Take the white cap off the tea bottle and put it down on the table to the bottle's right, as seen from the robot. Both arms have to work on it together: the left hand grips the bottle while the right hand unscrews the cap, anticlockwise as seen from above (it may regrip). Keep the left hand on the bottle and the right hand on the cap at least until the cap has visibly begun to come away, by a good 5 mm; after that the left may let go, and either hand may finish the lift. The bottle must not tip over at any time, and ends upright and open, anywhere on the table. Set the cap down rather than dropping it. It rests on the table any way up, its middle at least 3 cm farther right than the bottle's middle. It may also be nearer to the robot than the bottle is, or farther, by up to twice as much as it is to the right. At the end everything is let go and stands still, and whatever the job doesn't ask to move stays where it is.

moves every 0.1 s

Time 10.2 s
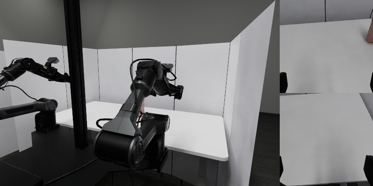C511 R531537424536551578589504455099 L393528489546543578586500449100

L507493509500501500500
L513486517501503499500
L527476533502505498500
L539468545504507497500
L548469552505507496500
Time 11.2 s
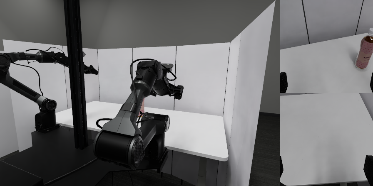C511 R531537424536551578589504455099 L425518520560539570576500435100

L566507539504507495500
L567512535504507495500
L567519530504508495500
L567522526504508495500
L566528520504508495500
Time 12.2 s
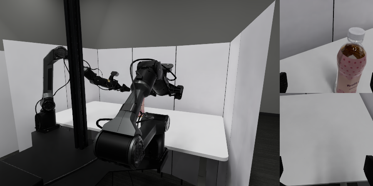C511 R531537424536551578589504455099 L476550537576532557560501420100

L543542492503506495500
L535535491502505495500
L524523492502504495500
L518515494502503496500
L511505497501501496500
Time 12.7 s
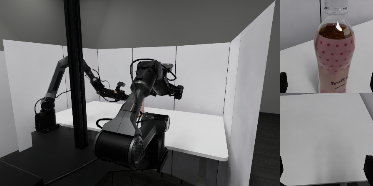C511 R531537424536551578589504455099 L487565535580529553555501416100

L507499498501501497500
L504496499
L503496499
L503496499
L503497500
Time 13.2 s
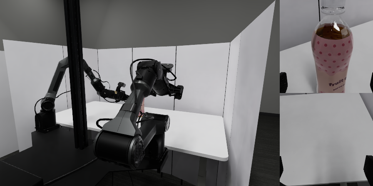C511 R531537424536551578589504455099 L488565535580528553555501416100

L503497499
L502499499
hold
hold
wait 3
L508502503
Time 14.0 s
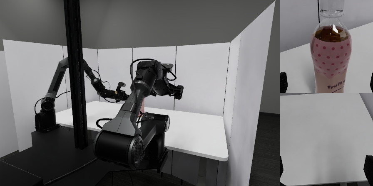C511 R531537424536551578589504455099 L489564535581526552554500416100

L515504506
L524509512
L529514516
L526516515
L522515513
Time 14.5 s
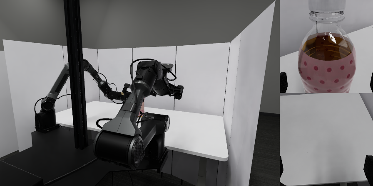C511 R531537424536551578589504455099 L498567539582525552554500416100

L514512510
L509509507
L503506504
L500504502
L499503502
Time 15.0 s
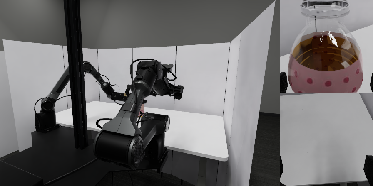C511 R531537424536551578589504455099 L503569542582525552553500415100

L498503502
L498503501
L498503501
L498502501
hold
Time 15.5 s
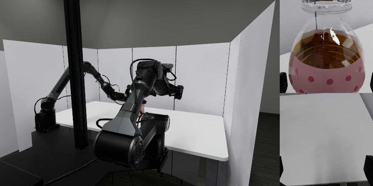C511 R531537424536551578589504455099 L502570542581527552554500416100

hold
hold
L500500500500500500460
L500500500500500500460
L500500500500500500460
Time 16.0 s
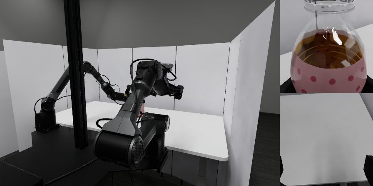C511 R531537424536551578589504455099 L502570542581527552554500416064

L500500500500500500479
L500500499500501500483
L500500499500501500484
L500500500500501500484
R498495504500501507500 L500493498
R496491508500502514500 L500485496
R493483519499505527490 L498479480501506500490
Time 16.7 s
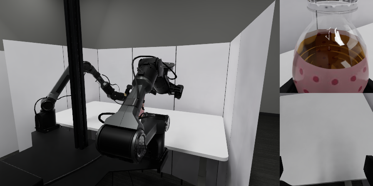C511 R530536426533555577588512454097 L502570541581529552554500416061

R490478527499508536490 L497472465502510499490
R486477535496512541488 L497471448503514498490
R483479540493514541492 L499470437504516496490
R481485540491515537489 L500470432506516494490
R483491531493512527492 L503469454505511492490
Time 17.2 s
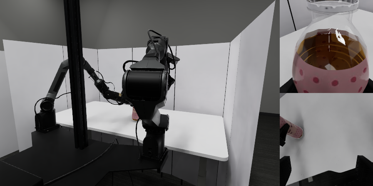C511 R523528441509573568563549439077 L498570519586535536538502407061

R481493535490515526500 L503469456506510491490
R476497543486519526493 L501469452507510491490
R468500552482523529493 L499470441508512491490
R457508552480525528490 L500470435509513491490
R452514550479526525492 L499471435509512491490
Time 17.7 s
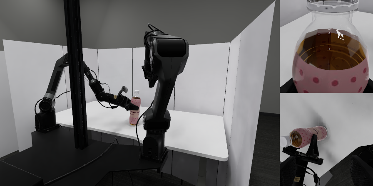C511 R512527458496585552527551418065 L496570498590536524523507403061

R454518541481523519491 L500473444509509492490
R458519533483521514495 L500474452509507492490
R468517521486516509500 L503476467508504492490
R476512514490512506500 L504478478507502492490
R487507506494507503500 L505478490505500491490
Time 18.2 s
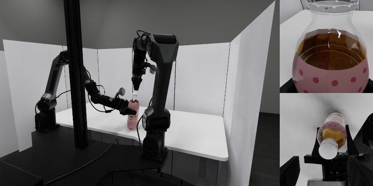C511 R496535472491594533495532405057 L494570478592535516510518402061

R494503501497503501500 L506478498503499491490
R498500499 L506478501502499491490
L507478502501499491490
L507478502501499491490
L507478502501499491490
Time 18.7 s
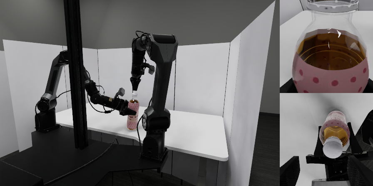C511 R494536473490595531492531405057 L494569477592534516510519402061

L506478502501499492490
L506481502501499493490
L505485501501500495490
L504488501500500496490
L503491500
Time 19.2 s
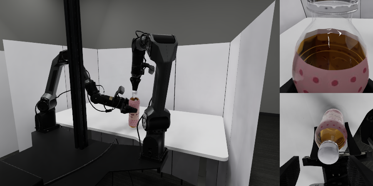C511 R494536472491595530492530405057 L495566478594529517512519403061

L501495500
L500498500
hold
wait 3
R499505500498500499500 L500507500
R498511500496501497500 L500513500
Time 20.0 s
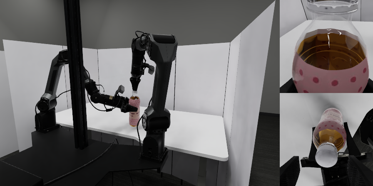C511 R494536472491595530492529405057 L495564478594528517512519403061

R497517501494501496493 L500518500
R498520501493501495493 L499522500
R499520502493501495495 L499520500
R500519502493501495500 L498516500
R502515501495500496500 L498511500
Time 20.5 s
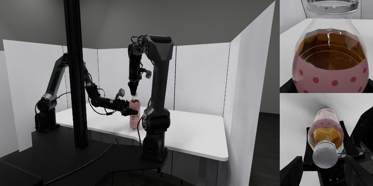C511 R492545473496598520493520402049 L496569478595527518513519403061

R502511501497500498500 L497509501
R502506500 L497508501
R503504500 L497508501
R503503500500500499466 L497508500
R503503499500500499466 L497508500
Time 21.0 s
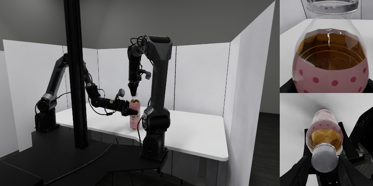C511 R492546473497598519493518402032 L496569478595527518513519403061

R502503499500485496480 L497506500
R503503499501471493487 L498505500
R503502499502449488487 L498504500
R503501499502435485487 L498503500
R503501499502426484490 L498503499
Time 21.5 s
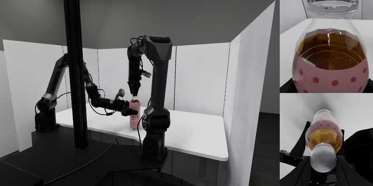C511 R492546473497598518537518409029 L496569478595526518513518403061

R503500499503423483490 L498503498
R503499500503423483490 L498502498
R502498500503424484490 L498502498
R502497500503424484490 L498501498
R501497501504424484490 L499501498
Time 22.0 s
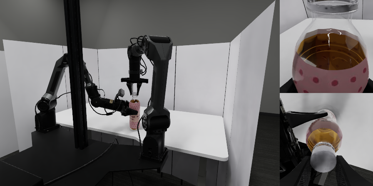C511 R493546472498598517599504490029 L496569479595527518514518403061

R500498501504423484490 L499500497
R500499501503423484490 L499500497
R499499501503423485490 L500500497
R498498501503423485490 L500500497
R498496501503433487490 L500500498
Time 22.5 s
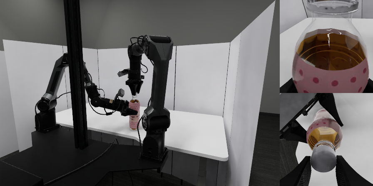C511 R494545472500598518555485582029 L495569478594527518513519403061

R497494500504443489490
R496492500504465495490
R496490499505482499490
R496491500504494501490
R496493500503497502490
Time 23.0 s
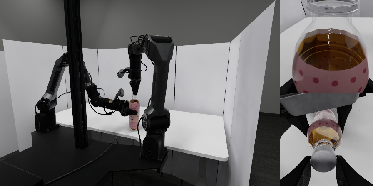C511 R494543472499598520509480598029 L495569478594528517512520403061

R497495501502498502490
R497495501502499502490
R497495501502499502490
R497495501502499502490
R498496501
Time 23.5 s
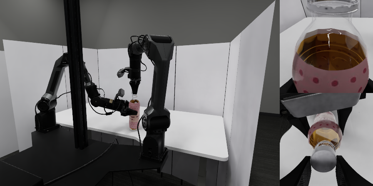C511 R494543472498598520508480598029 L495569478594528517512519403061

R499497501
R499498502
R500499502
R500499501
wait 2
R508498498501506500490 L500500502498500500490
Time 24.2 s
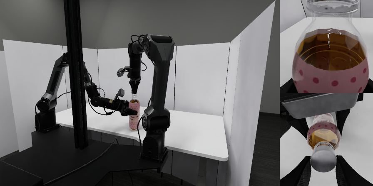C511 R493542472497598521507479598029 L495569478594528517512519403061

R515497497502512501490 L500500504496500499490
R533502493501523502490 L500501508494500499490
R549510490500531502490 L499502509492500499490
R556523488496535502490 L499503510491500499490
R557532488494536502490 L499503511490500499490
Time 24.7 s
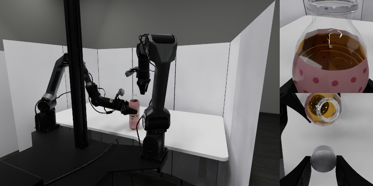C511 R508544469501597522540479589029 L495570481595528515513508401061

R552545488491536503490 L499504509492501499490
R547553488490535504490 L499504508493501499490
R539563490488533505490 L500504506495501499490
R532571491487530505490 L500503504497500500490
R524575492488525505490 L500503502
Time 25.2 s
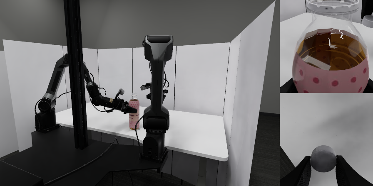C511 R525567466503600508576492564029 L494570484595528513514499401061

R518577492489522505490 L500503501
R511571494492516504490 L500503501
R507565494494511503490 L500503501
R503552495496507501490 L500503501
R502542495497504501490 L500503501
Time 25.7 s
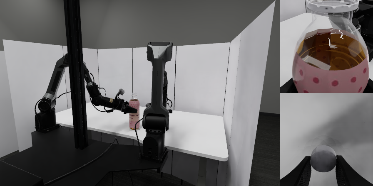C511 R529591465500600499586500552029 L495570484595528513514499401061

R501530494498503500490 L499502501
R501523493 L499502500
R501516492498502500490 L499502500
R501512492497501500490 L499502500
R501509491497501500490 L499502500
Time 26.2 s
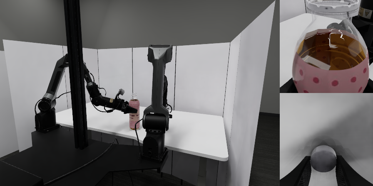C511 R529598466500600501587500550029 L495570484595528513513499401061

R501507491497501500490 L499502500
R501506491496501500490 L499502500
R501506491496501500490 L499502500
R501506491496501500490
R501504492497501500490
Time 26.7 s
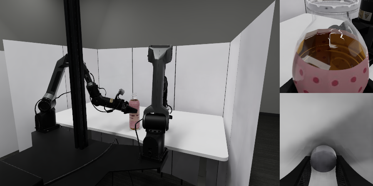C511 R529599465500600500587500549029 L495570484595528513513499401061

R501503494
R500502495
R500502496
R501502496
R500502497
R500501497499500500516 L500501500500500500519
R500501497499500500516 L500501500500500500519
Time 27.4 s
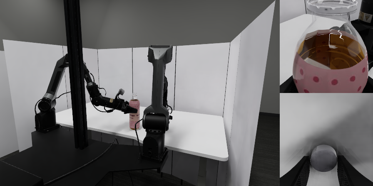C511 R529600464500600499587501549038 L495569484596527513513499401072

R500501498499500500511 L499502500500500501513
R500499502 L499506499
R500498503 L499506499
R500498503 L499506499
R500487503501500500510 L486503498500500502520
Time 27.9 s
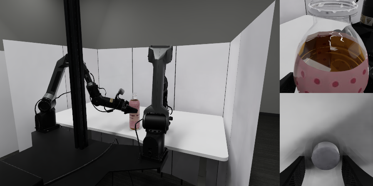C511 R529600463500600497587501549047 L495569484595527513513499401084

R500475502501500500510 L475499497500500501520
R503455500501500500505 L455487495500500500510
R506440498 L443475494
R507444495 L449470494
R506454493 L460472494
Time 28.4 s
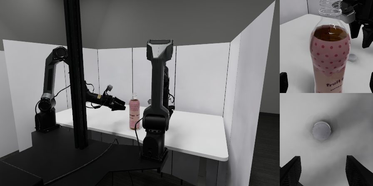C511 R532582462501600498588500548054 L477562482595527513514500401098

R503473496 L478483496
R500486499 L489495498
R499494502 L495501499
R499495503 L496502499
R499495503 L497502499
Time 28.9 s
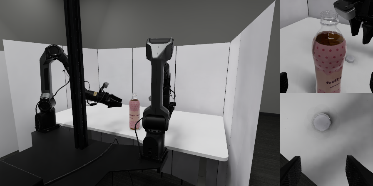C511 R532578461501600496588501548054 L473559481596526513513500401098

R499495503 L497502498
R499496503 L498501499
R499498502
hold
hold
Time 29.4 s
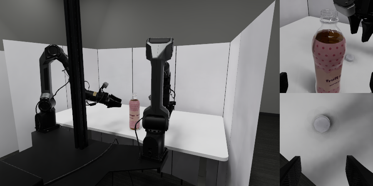C511 R532577462500600498587501549054 L473559481595527513513499401098

hold
hold
hold
hold
hold
